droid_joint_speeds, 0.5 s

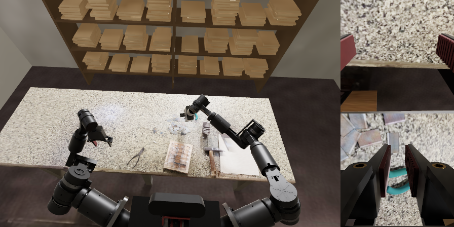R joints -23 77 54 -58 37 80 -50, 666 -61 90, 43 8 -90, 89 16 44, 17. L joints 51 71 -96 -112 -48 143 -50, 366 480 151, -3 2 -100, 4 -100 -2, 86. Camera -91 16 1249, 56 3 -83, 6 -100 0

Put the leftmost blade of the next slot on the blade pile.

[0.01, -0.03, 0.00, -0.06, 0.02, 0.06, 0.02, 0.79, 0.00, 0.00, 0.00, 0.00, 0.00, 0.00, 0.00, 0.00]
